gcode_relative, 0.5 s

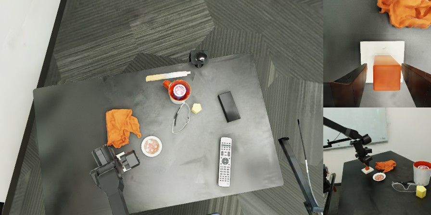R 304 77 57, 18 4 -98, 24 -97 0, 46. Camera 301 -119 1211, 16 -3 -99, -22 -97 -1

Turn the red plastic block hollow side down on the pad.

G91 G1 X2.2 Y0.6 Z-2.9 A-5.0 B18.7 C-0.8 S46.3
